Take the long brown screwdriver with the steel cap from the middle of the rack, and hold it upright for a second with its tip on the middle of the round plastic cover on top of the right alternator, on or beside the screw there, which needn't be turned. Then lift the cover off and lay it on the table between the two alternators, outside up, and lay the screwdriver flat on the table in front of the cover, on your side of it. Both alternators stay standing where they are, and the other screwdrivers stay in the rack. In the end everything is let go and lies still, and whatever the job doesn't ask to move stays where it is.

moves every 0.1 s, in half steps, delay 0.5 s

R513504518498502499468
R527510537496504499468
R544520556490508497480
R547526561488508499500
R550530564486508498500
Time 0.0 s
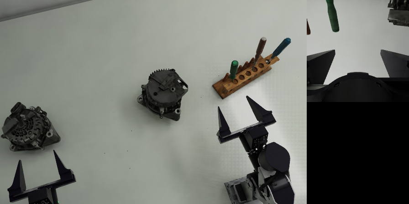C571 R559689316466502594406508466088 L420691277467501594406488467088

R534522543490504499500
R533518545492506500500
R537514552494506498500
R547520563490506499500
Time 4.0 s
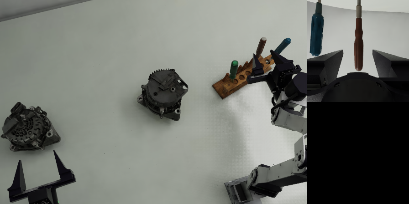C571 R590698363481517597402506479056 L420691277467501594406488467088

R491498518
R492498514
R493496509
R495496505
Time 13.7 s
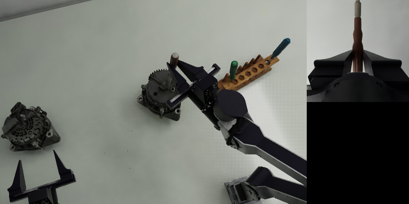C571 R511658333436497577423499436017 L420691277467501594406488467088

R500506500
R500506500
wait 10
R500482500 L516498511494506500500
R500464500 L529498521489512501500
R519454493497496497490 L552494538482522503500
R540440484499492498490 L564494545476526504500
R547436488502496501490 L557498541479522502500
R556450485500494500490 L559498542478524504500
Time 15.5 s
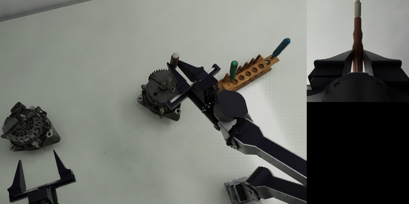C571 R511658333436496577423499436017 L420692277467501594406488467088

R565468477495490496490 L562498545476524506500
R565474483497494495490 L556498539478522504500
R562468480499492496490 L557502541478522504500
R564474479495490495490 L562504545476522504500
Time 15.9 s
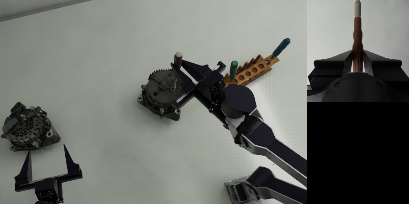C571 R514654331433503574426499433017 L428690283477510597403484479088

R564474481497494495490 L561502542478522504500
R550472485501496496490 L563502543478522504500
R539476488501496496490 L564504545476522504500
R534480491501496498490 L564504545479522502500
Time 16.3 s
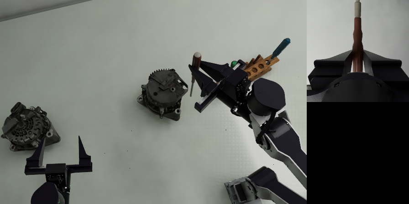C571 R525651327428510569431498428017 L438689290490522597402480495088

R521482493 L566506546478522504500
R509484498 L566508546478522504500
R502486499 L567506548478522504500
R502488499 L567506548478522504500
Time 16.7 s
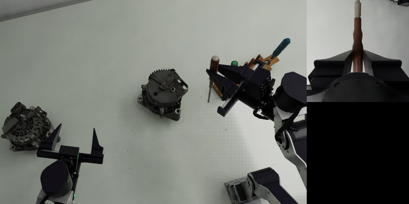C571 R535650323425516564435498424017 L448688297502535594403479510088

R502488499 L567506548478522504500
R502488499 L569506551480522505500
R502490499 L545506533487512502500
R502494499 L545508533487512502500
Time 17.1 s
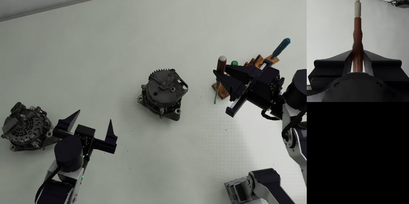C571 R538649323424518563436497423017 L460689305515547587406480527088

R501496498 L554508536482518503500
L567504548481522503500
L545506533487514502500
L545508533487512502500
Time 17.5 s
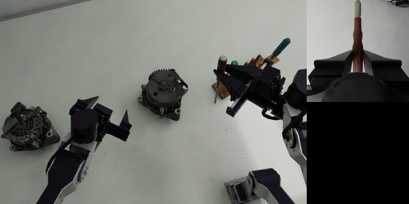C571 R538648323424517563436498423017 L471689314524558578411482541088

L555510534482518505500
L570504547481522503500
L546506534487512502500
L546508536487512502500
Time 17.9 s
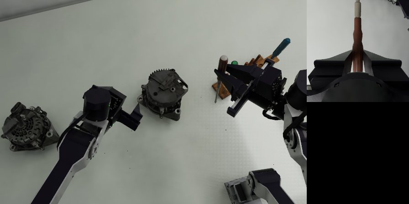C571 R538647322424516563436498423017 L480689320531565569416486552088

L552508536482518503500
L560504544485518502500
L546508536489512503500
L535522524491510502500
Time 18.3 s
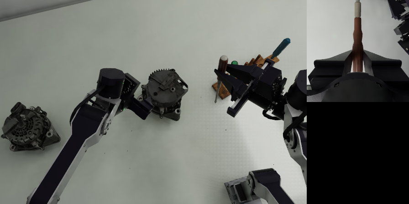C571 R538647322424516563436498423017 L490689327537573558422490561088

L527528516494508500500
L520532512493506502500
L517528507493506502500
L515520506496506501500
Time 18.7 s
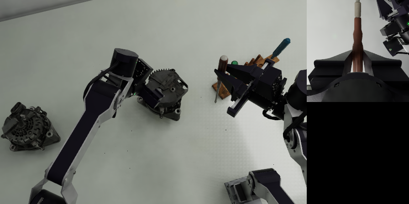C571 R538647322424516563436498423017 L498689333540578548428495569088

L513516506
L513516506498504501500
L513514504
L513514504496504501500
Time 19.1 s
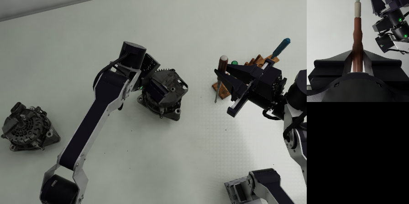C571 R538647322424516563436498423017 L502694336542580542431498572088

L510512501
L506508502
L504504499
L504500499
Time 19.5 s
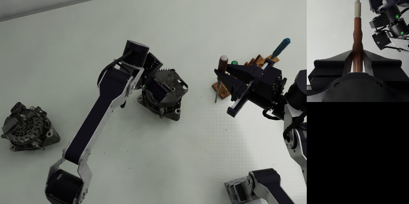C571 R538647322424516563436498423017 L504696338542581540432498574088

L503500497
L503500497
hold
hold
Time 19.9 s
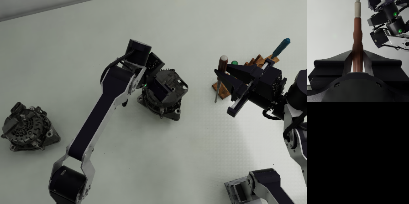C571 R538647322424516563436498423017 L505698338542582539433500574088

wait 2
L500506500
L500512500
L500512500
L500514500
L501514502
L501512502
L501510502
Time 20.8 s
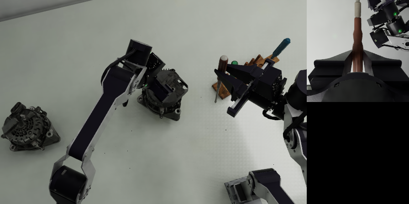C571 R538647322424516563436498423017 L505698338542582538433500575088

L502510501
L500510500
L500510500
L499508502
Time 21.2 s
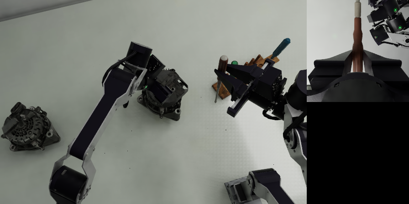C571 R538647322424516563436498423017 L505701338542582538433500575088

L499510502
L499510502
L498514499
L498516499
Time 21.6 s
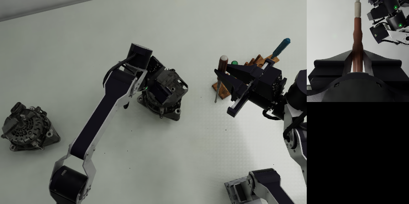C571 R538647322424516563436498423017 L505703338542582538434500575088

L498520499
L498522499
L500500500500500500500
hold
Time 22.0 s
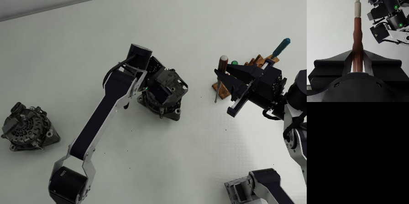C571 R538647322424516563436498423017 L506703338543581539434499575088

hold
hold
L500504500500500500460
L500504500500500500460
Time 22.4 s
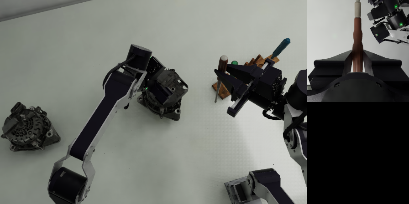C571 R538647322424516563436498423017 L506703338544580540434499575088

L499502502500500500460
L498502501500500500460
L498502501500500500460
L499502502500500500460
L499502502500500500460
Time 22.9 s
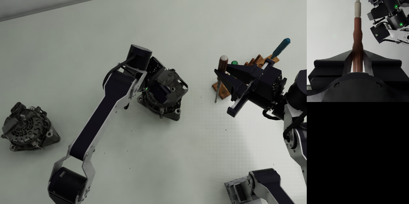C571 R538647322424516563436498423017 L506703338544581539434500575065

hold
hold
hold
hold
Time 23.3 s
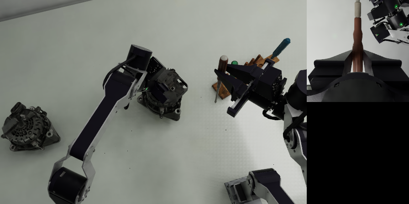C571 R538647322424516563436498423017 L506703338544581539434500575051

L500486500
L500470500
L499440498
L499412502
L474414497507494498490
L449434488507488496490
L435458480502486499490
L427470479502486499490
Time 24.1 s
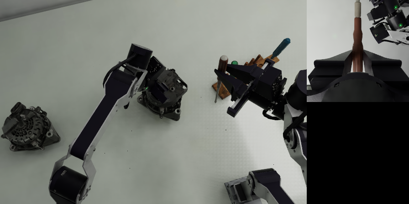C571 R538647322424516563436498423017 L506702337543582537434501575051

L424474476505486497490
L418478473505484497490
L441480481504488499490
L443480482504488499490
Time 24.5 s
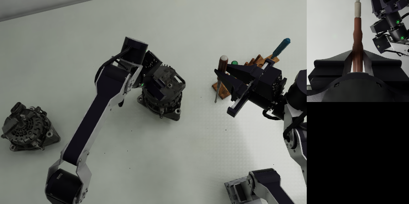C571 R538647322424516563436498423017 L501692335542582539432500574051

L435482480505488497490
L422482474505484497490
L438482483504488499490
L443490482504488499490
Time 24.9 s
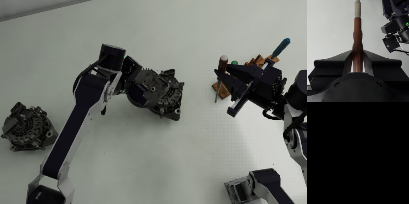C571 R538647322424516563436498423017 L488691331539582542426500568051

L438502478504486499490
L425510472502484499490
L445504482504488499490
L458516488505490497490
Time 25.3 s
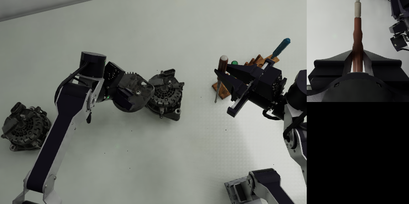C571 R538647322424516563436498423017 L477691327535582545421500562051

L462536489505490497490
L457552484502488499490
L467538484500490500490
L478540490502492501490
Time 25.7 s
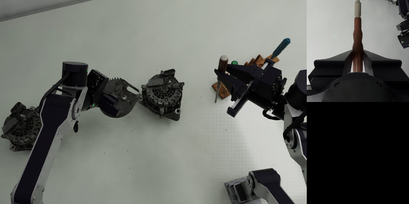C571 R538647322424516563436498423017 L466694323531583547417500555051

L484548498504494499490
L482564497502492499490
L487550494501492498490
L489552495500492500490
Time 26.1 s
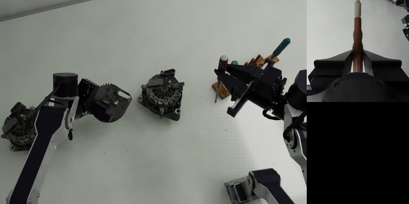C571 R538647322424516563436498423017 L459702321529582549414500550051

L488558497502494501490
L488564499502494499490
L489554495498494499490
L491546495498494499490
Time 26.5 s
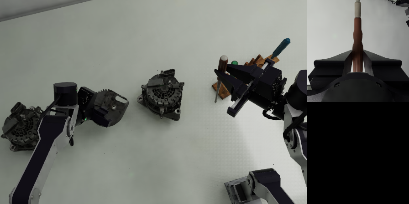C571 R538647322424516563436498423017 L457712320527581552412499547051

L492538500
L493532502502496499490
L494528500
L494520500
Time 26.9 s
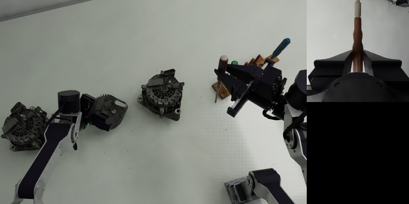C571 R538647322424516563436498423017 L455724320525581553411499545051

L495512503502496499490
L497508503
L499506504
L497508503
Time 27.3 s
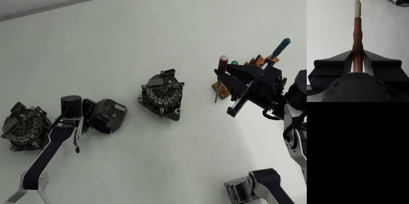C571 R538647322424516563436498423017 L454731319524581553410499543051

L499508504
L499508504
L499502504
hold
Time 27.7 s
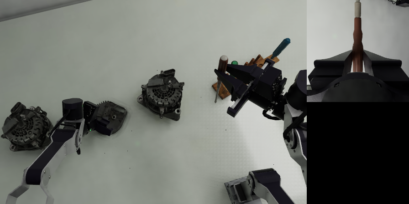C571 R538647322424516563436498423017 L454735319524581553409500542051

hold
hold
R483508493498496493490 L498500499498498499524
R466518486496492486490 L498500499498498499524
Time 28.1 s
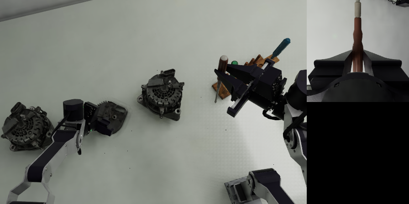C571 R538647322424516563436498423017 L454737320524581554409499542051

R444526478491484481490 L498500499499500502520
R436532478490482478490
R440530479490484478490
R440530479491484479490 L501482498
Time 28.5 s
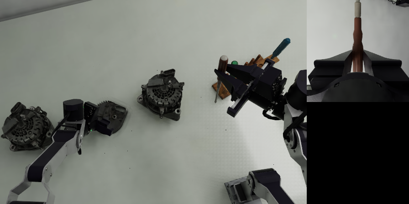C571 R538648322424517563436499423017 L454737320524580554409499542052

R436530476490482478490 L501466498
R440530477490484478490 L501458502
R441530479491484479490 L495434509507498498500
R440528479491484479490 L492416508509496498500
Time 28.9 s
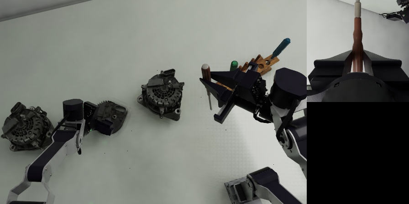C571 R528653318422530555443503418017 L453737320524580555409499541073

R438530478491484479490 L488404505511494499500
R438530478491484479490 L481402503515490498500
R440532477490484478490 L472406496515486498500
R440532477490484478490 L467410491515484498500
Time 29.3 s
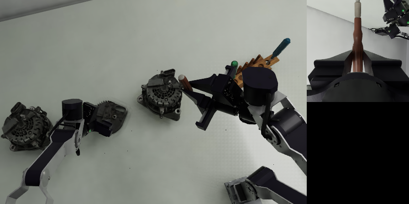C571 R517658314423544545452505413017 L453734317523583551409501541073

R438532478492484477490 L465412486515482498500
R438534476492482477490 L461414483515482498500
R438536476492482477490 L461416483515484500500
R442540477492484477490 L455424475515484500500
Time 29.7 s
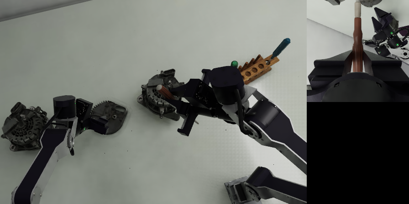C571 R506664309426557535461506408017 L451721316521581554407500537073

R443542475494484477490 L451430467515484498500
R443544475494484477490 L448436462515482498500
R445548474494484476490 L446448458513484498500
R445554474494484476490 L445456453513486499500
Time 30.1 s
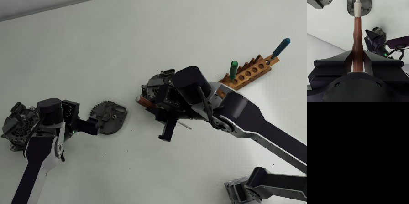C571 R495670304432570523472505404017 L444708312516578560403499526073

R446556472494484476490 L442462448513486499500
R449558473496484476490 L442468448513486499500
R454560472498486477490 L442472448510486501500
R456564473498486479490 L442476448510484501500
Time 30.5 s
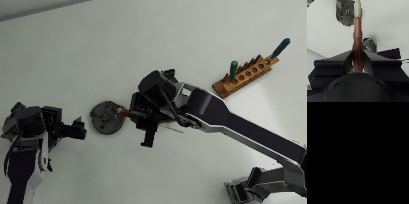C571 R485678300442580513483504402017 L436697306510574567401499516073

R470546481498490485490 L458480463508488500500
R474548482498490485490 L458482463508490500500
R472554480501488482490 L454480458508490500500
R465566471500486479490 L442480448508486500500
